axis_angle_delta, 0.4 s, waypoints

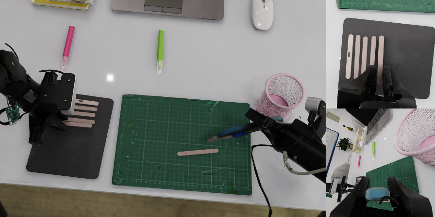R 330 -198 113, 68 60 -43, 2 -59 -80, 29. L 333 216 33, -2 -34 -94, -100 3 1, 8. Camera -2 6 853, 42 -1 -91, 5 -100 4

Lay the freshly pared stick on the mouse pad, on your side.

right rotation: 0.17 -0.49 -0.85 0.1; gripper: 0.0
left position: 0.0 -0.1 -0.4; rotation: -0.02 0.21 -0.98 0.8; gripper: 0.0
